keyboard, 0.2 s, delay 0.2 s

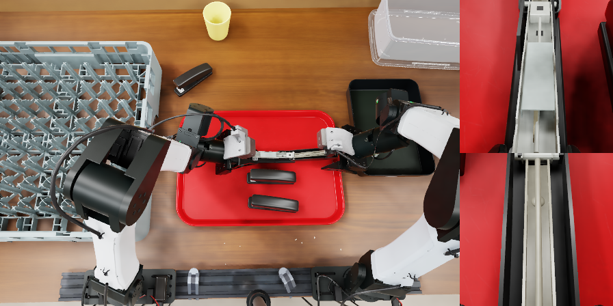R 241 758 234, -58 81 -2, 1 3 100, 58. L 57 770 237, 89 46 0, 1 -1 -100, 29. Camera 785, 0 95 31, 100 0 0

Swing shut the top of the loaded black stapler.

R> r1 w1 x35 L> x29
